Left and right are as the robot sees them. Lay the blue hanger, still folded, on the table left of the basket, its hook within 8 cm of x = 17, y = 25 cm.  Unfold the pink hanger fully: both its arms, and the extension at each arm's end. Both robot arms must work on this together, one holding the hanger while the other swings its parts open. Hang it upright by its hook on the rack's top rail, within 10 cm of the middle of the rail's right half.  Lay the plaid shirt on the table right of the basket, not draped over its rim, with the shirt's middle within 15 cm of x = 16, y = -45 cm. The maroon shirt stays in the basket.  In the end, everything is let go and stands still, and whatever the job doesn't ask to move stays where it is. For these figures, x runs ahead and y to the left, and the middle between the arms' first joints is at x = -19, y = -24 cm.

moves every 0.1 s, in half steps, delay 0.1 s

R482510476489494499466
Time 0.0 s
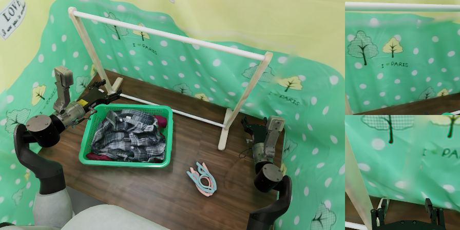C562 R588673342515527595599500484071e556667203 L450642359552528581584499446070e420667239

R463518455479490498466
R465514457480490498477
R463514457480490498494
R459520450476488497500
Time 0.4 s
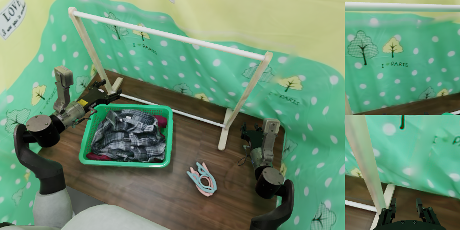C562 R582676335510540591599498490037e557667199 L450642359552528581584499446070e420667239

R463516457480488496500
R465514457482490495500
R459518450478488497500
R463516457480490498500
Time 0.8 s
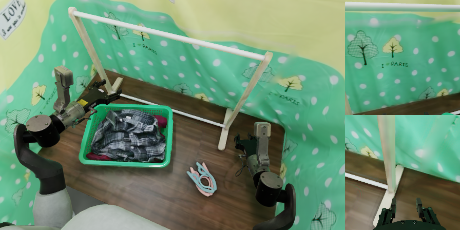C562 R574680325504554584600495498037e560666194 L450642359552528581584499446070e420667239

R468514458480490498500
R459520450476488497500
R466514458480490498500
R463514457480488498500
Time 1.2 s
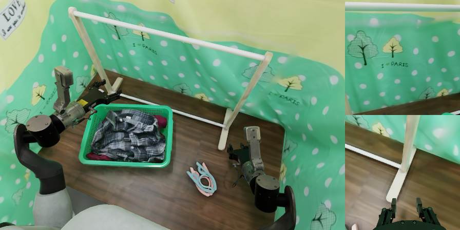C562 R567684316499567575600494506037e565664191 L450642359552528581584499446070e420667239

R458518448476488497500
R464514459482490497500
R469516455477490495500e638432512
R466520446472486492500e644418529
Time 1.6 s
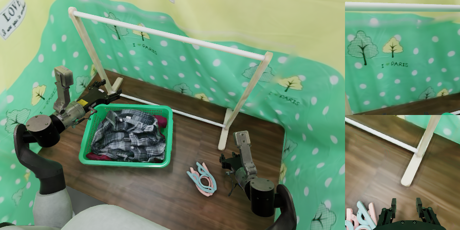C562 R559687308493575566599497514037e575659190 L450642359552528581584499446070e420667239

R470520445472486492500e613428531
R469524436470486491500e591434536
R470520445474486491500e565448538
R475512462483488493500
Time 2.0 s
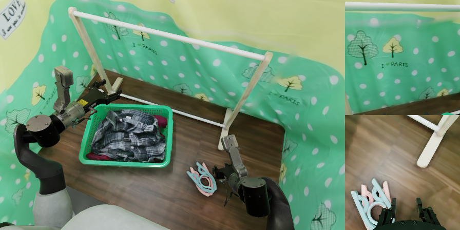C562 R551692297490587549597498523037e594648195 L450642359552528581584499446070e420667239

R486504483492494496500
R486504483493496498500e519482519
R483506480489494499500e522480522
R488504483491494497500
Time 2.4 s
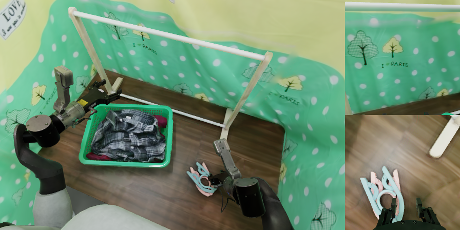C562 R547694291489591541596499528037e598645199 L450642359552528581584499446070e420667239

R492504488493496498500
R488504489496496499500e518480517
R491504490496498499500e524472522
R498502492495498497500
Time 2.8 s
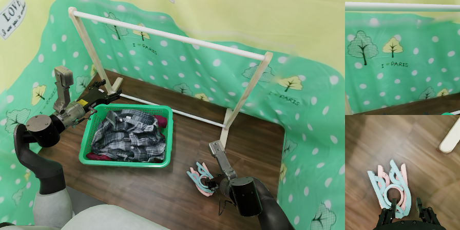C562 R544695288489593536595500531037e600642203 L450642359552528581584499446070e420667239

R496502493495498497500
R495504491496496499500e516478518
R494502494e523470518
R504500501
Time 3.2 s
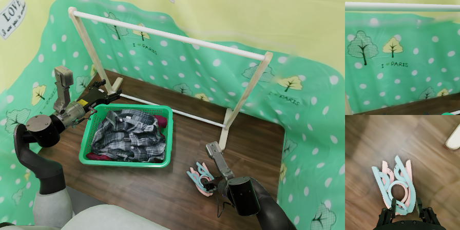C562 R542696286488594532595501532037e603639206 L450642359552528581584499446070e420667239

hold
hold
hold
R507520502499496498500
R512536505499492498500
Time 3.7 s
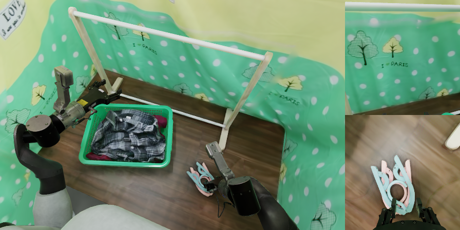C562 R543696286489594533594500533037e604637207 L450642359552528581584499446070e420667239

R512542498498494501500
R508534498e516476512
R502528499e517474520
R504520507
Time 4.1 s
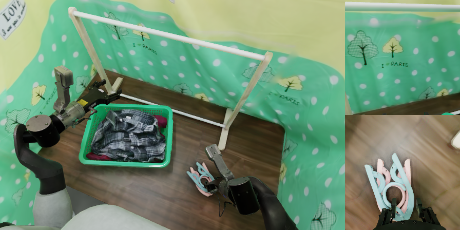C562 R544703287487594532593501536037e605635207 L450642359552528581584499446070e420667239

R504510505
R499508503
R497512505e505488517
R496514506e507484521
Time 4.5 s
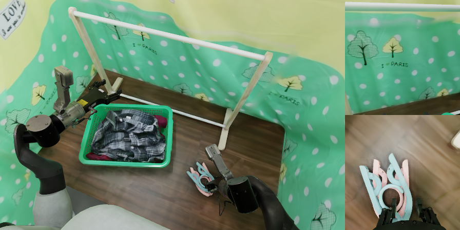C562 R545705288488594532593500537037e606634208 L450642359552528581584499446070e420667239

R502512508
R502512506
R499506503
hold
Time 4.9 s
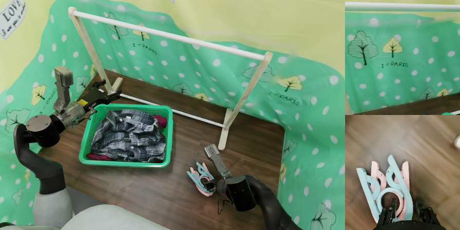C562 R544708289488594532593500537037e607632211 L450642359552528581584499446070e420667239

hold
hold
R498500501500498500472
R498500501500498500472
R500500500500500500483
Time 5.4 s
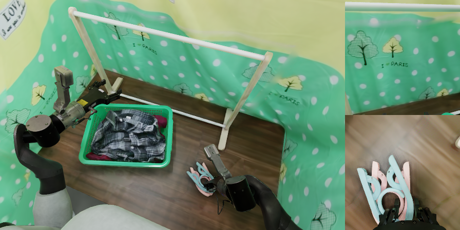C562 R544708289487594532593500537023e607633211 L450642359552528581584499446070e420667239

R500500500500500500491
R500500500500500500491
R500500500500500500491
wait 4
R504494499500516500490
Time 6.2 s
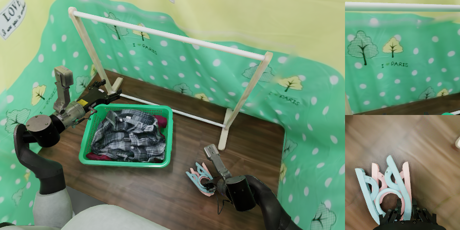C562 R544708289487594532593500537019e607633211 L450642359552528581584499446070e420667239

R510486499500532500490
R506490498500538500490
R505496496500538500490
R503500495501536502490
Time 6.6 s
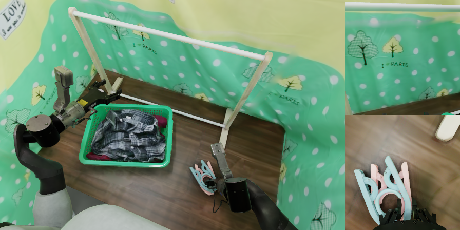C562 R547707289496594534599499514018e605636210 L450642359552528581584499446070e420667239

R505500496501536502490
R507500496501536502490
R505500496501536502490
R504500494500538500490e492508515
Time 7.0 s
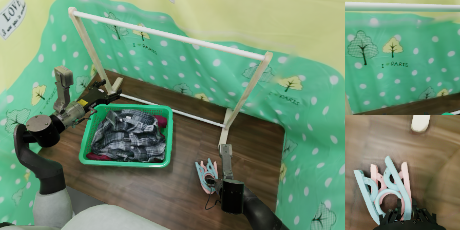C562 R549707288505594534599499486018e603639211 L450642359552528581584499446070e420667239

R505500496498538501490e516470550
R508496499500534500490
R523492507503534495490
R521494506503536495490
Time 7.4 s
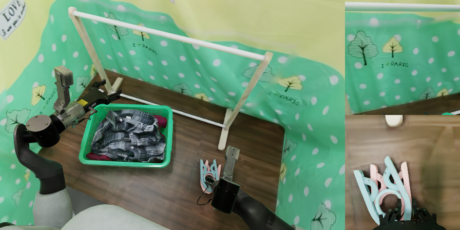C562 R550707286513595530591501458018e604633220 L450642359552528581584499446070e420667239

R520492508503536495490
R517492507501534497490
R517494507503536497490
R514502506501534497490e488468548
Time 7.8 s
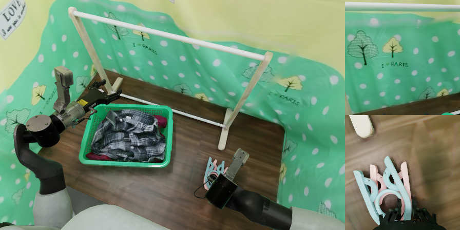C562 R553707286522594525575500434018e605622234 L450642359552528581584499446070e420667239

R510506505501528497490
R508504506502522499490
R504502501500510500490
hold
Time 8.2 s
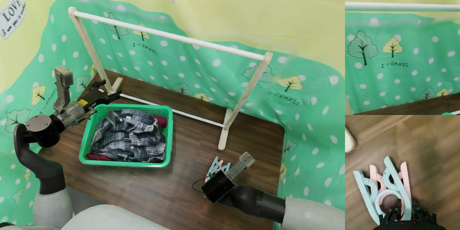C562 R555708286526594521562500421018e603619240 L450642359552528581584499446070e420667239

hold
hold
R501500502500500500515
R500500500500500500515
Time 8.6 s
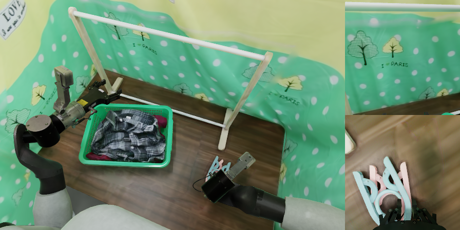C562 R555708286527594521561500421019e603618240 L450642359552528581584499446070e420667239

R500500500500500500512
hold
hold
hold
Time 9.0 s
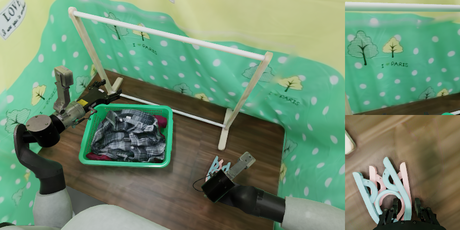C562 R555708286527594521561500421032e603618240 L450642359552528581584499446070e420666240

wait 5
R502464499 L537472505490508509460
R503426501 L574444508481514519460
R515428514508492498500 L582430505489516518466
R526452515513486494500 L570448503501516510485
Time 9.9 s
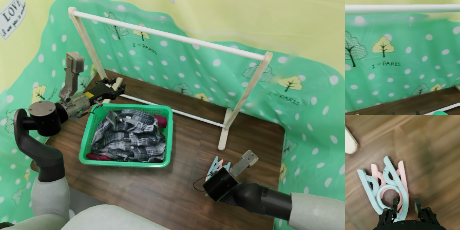C562 R555700286526594520562500422032e605611242 L459637359554539574581499442034e415664251

R518480503505492496500 L537476499494504508494
R504494501 L513490500493498504500e366422520
R511486503504492499500 L528482497488498508500e332384547
R511484503506492498500 L522496495485498513500e355390546
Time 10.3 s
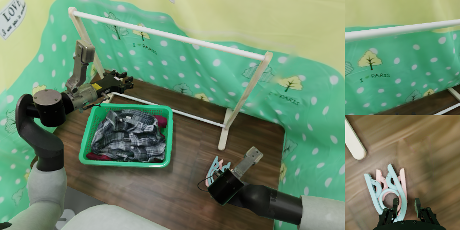C562 R558695287527593526567501426032e607606240 L467630360558539572578501437024e409658260

R520482504508490498500 L542498487482500516500e382384565
R527480506511484496500 L558496484481502519500e417384581
R535476505511482496500 L571490479481504521500e450392594
R523484501506488498500 L550492486488504516500e470416570
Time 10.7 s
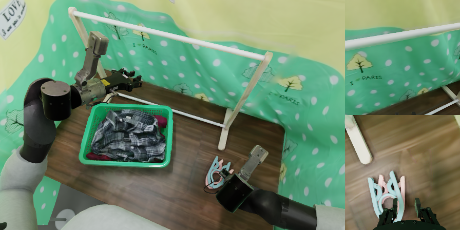C562 R562691289526590535574504433032e611603233 L476627358557547567576500435024e394645269

R526484502508490498500e514474470 L550492484492504515500e499444561
R529480505511482494500e516470457 L557492480493504511500
R536474507513482494500 L569490474494506506500
R524484503508490498500 L548492485497504505500e512470536
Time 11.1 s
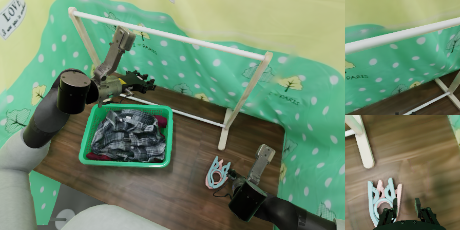C562 R568687290524587544582506443032e614598225 L487627353554557562574502433024e394635281

R523484501506490498500 L546500479499506504500e503464530
R527478506510482497500 L548508474496504508500
R535476505513482494500 L562510463494506506500
R525486500507490496500 L543502476e511468528
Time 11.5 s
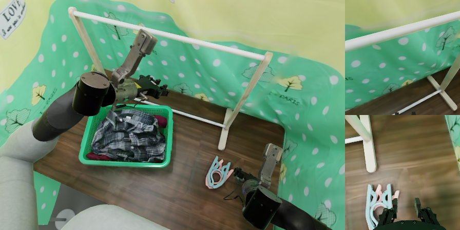C562 R573683291520583552588507454032e617596214 L497628348554561558572502431024e398630289

R523486499506490498500 L540510473497504503500e504464524
R527478506511484496500 L544518467496504508500
R537476505511484496500 L556522457496506506500
R525484500506490498500 L539514471e512476519
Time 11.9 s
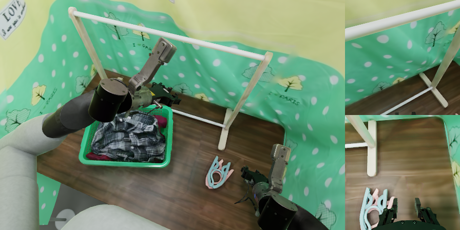C562 R578680292516579560593508465032e617595201 L507631342553564555571502429024e402625294

R528484502508492498500 L534520468497504503500e506470519
R530478507511484496500 L535526464498502507500
R539478504511484496500 L547532451496506506500
R530486503508492498500 L535520466497506503500e516482516
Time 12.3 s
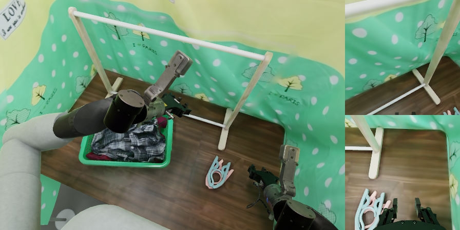C562 R582676293510574566597508476032e616596188 L514636335552567552569502428024e407623298

R530484503507492496500 L529524467e511474515
R530476507511484494500 L530532463499502504500
R540474508513484496500 L539540450496506506500
R531484505508490498500 L529524466
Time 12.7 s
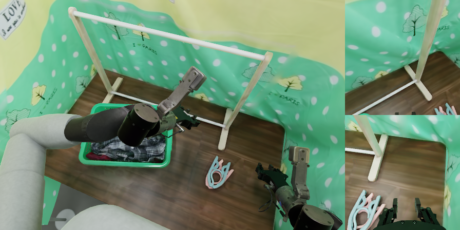C562 R587672294504569572599506488032e613597178 L521642327552569550568502426024e411621301

R532484502507492496500 L525530467e517480513
R532476507511484494500 L529540459497502503500e523476518
R542476506511484496500 L535544451497504505500
R530484503508492498500e493492485 L524528469
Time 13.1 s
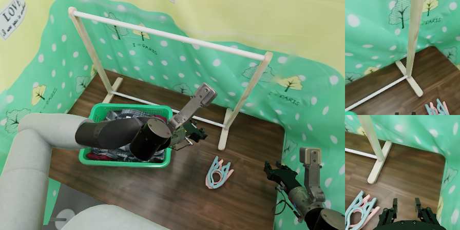C562 R592668295497564576600504500032e610598171 L527649320552571547566501425024e416619303

R530484503507492496500e494490489 L521532466497504503500e523488512
R528484502509482495500 L525542459e530484514
R541480504511482494500 L529546453497504505500
R532488502507492496500 L519532469
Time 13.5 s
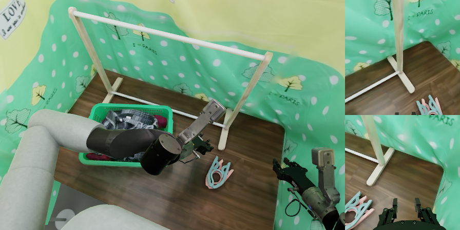C562 R596664296491560580600501510032e608597169 L532655313552572546566501424024e422619305

R517496501 L517534469
R504500499 L521544460499500503500e536494507
L527554445495504504500e545488509
L518530471
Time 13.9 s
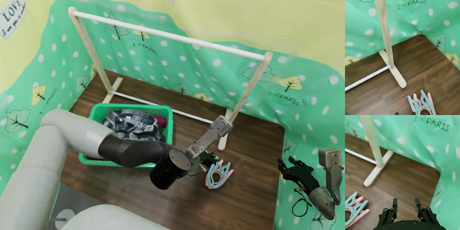C562 R600663297489557581599499513032e608597168 L536663305551574544565501424024e428620305

L516532470499502503500
L521542462499500503500e542502501
L525556448496502506500e551500501
L516534470
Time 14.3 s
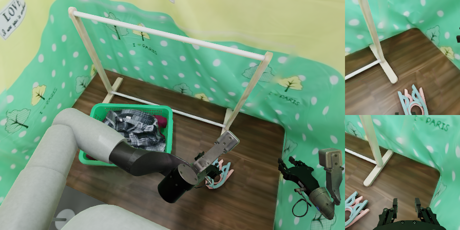C562 R600663297490557581599499513032e608597168 L541672296550576542564500423024e437621306

L513534469
L515546462498502501500
L516556451497504503500e542504495
L510538467e536488501
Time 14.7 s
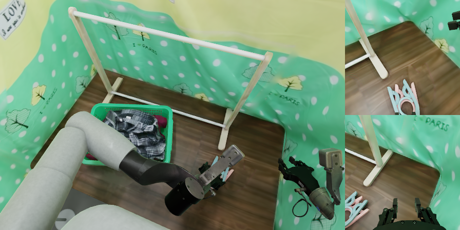C562 R600663297490557581599499513032e608597168 L544680289549577540563500422024e443623304

L509528476
L510528478499502503500
L509528474
L506522479e525494498
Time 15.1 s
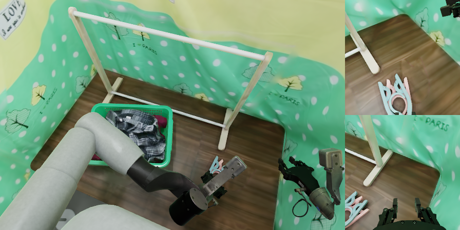C562 R600663297490557581599499513032e608597168 L546686284549578540562501422024e449623304

L505520482e523486501
L505514490
L503512491
L504510492
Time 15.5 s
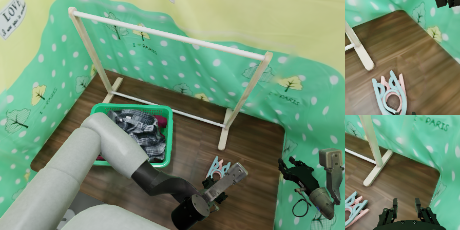C562 R600663297490557581599499513032e608597168 L547690281549578539562501421024e453623303

L503512491
L503512491e517488501
L501510491e516484503
hold
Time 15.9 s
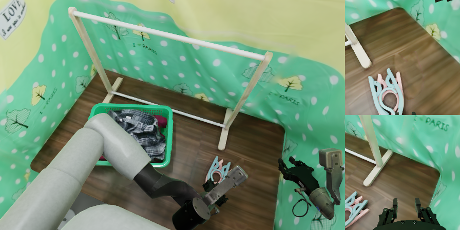C562 R600663297490557581599499513032e608597168 L548692279549578539562500422024e455622303

hold
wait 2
L513522513498498501500
L521540525
L517544526501496502500
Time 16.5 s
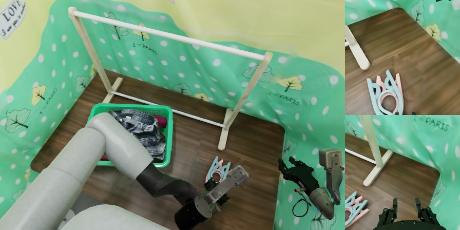C562 R600663297490557581599499513032e608597168 L550695280549578538562500422024e457622302

L509526514
L508520506
L511522509
L509524510498498501500
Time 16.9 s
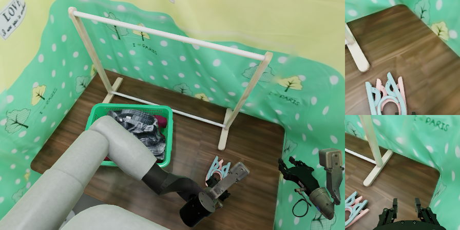C562 R600663297490557581599499513032e608597168 L553700284548579540563500423024e458624301

L506520506
L504516505
L503514503
L504514501e497520490
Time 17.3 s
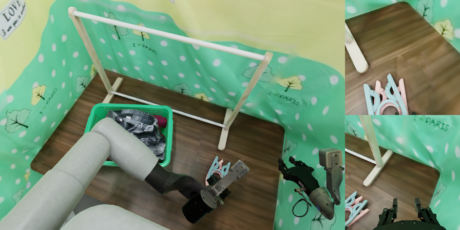C562 R600663297490557581599499513032e608597168 L554704286547579539564500423024e459626300

L504514501e497522490
L503514501
L501508504
hold
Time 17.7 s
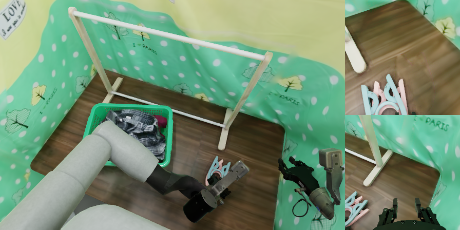C562 R600663297490557581599499513032e608597168 L555706286547579539564500423024e459628299

hold
hold
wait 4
L500502500500500500477
L500504500500500500477
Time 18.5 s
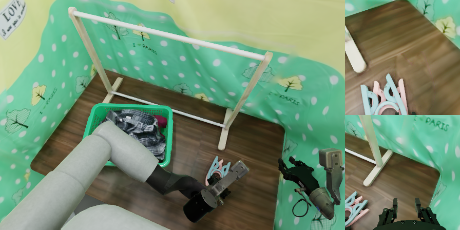C562 R600663297490557581599499513032e608597168 L555706286547579539564500423018e459628299

L500502500500500500489
L500502500500500500489
L500502500500500500489
hold
L497478499
L497454499
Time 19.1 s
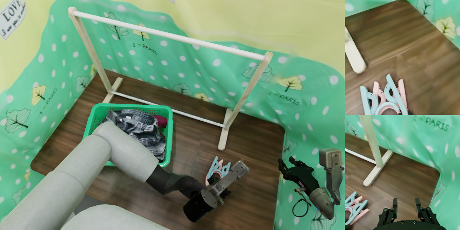C562 R600663297490557581599499513032e608597168 L555706286547579539564500423012e458628299

L497430503
L491424505
L486418502e480474517
L484416503e480470517
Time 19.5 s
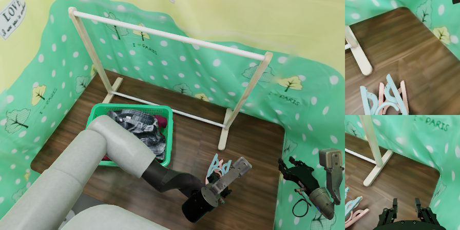C562 R600663297490557581599499513032e608597168 L552694286546579539564500423012e456623302

L492448502
L501478504
L500494500
L500494500
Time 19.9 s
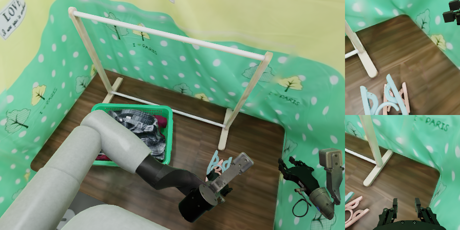C562 R600663297490557581599499513032e608597168 L551686286547579539564500423012e454620304

L501494502
L501496502
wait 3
L470468518500498500490
L440436534
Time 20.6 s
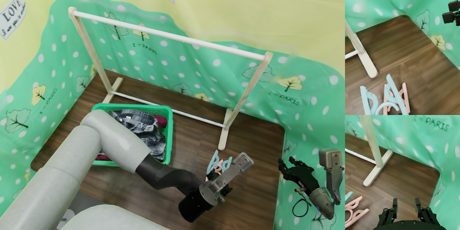C562 R600663297490557581599499513032e608597168 L551686286547579539564500423012e454620304

L428420544502496499490
L427420542e421420523
L428424544e413414515
L424428552503498497490
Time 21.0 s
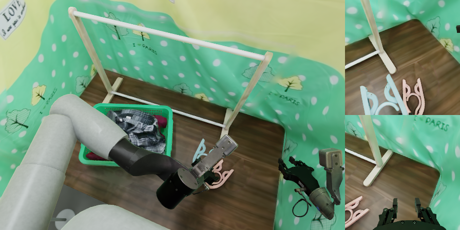C562 R600663297490557581599499513032e608597168 L535670294546580539565500424012e437608309

L430446543
L438462537500496500490
L444470535e427458481
L469480522e458464488
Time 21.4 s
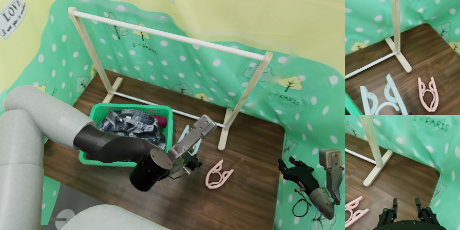C562 R600663297490557581599499513032e608597168 L521660302546579540567500425012e419598307

L462486525502498499490
L448488527
L440486536500496500490
L440490536
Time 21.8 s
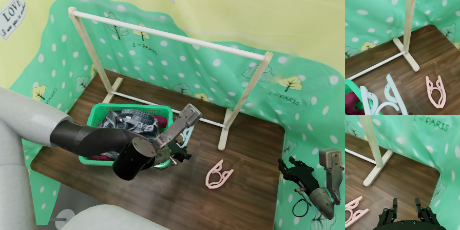C562 R600663297490557581599499513032e608597168 L512657307546579541567500426012e406594303

L438494537500496500490
L434498538
L461500523
L459500524500496500490
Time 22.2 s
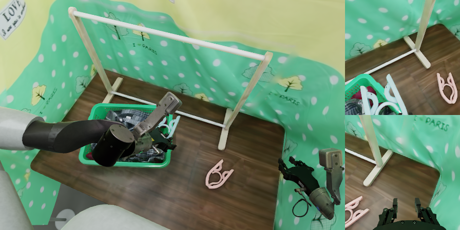C562 R600663297490557581599499513032e608597168 L500655314545579541568499427012e392593293

L447500530e446522450
L435500540501494497490e440522437
L459504522
L456504520
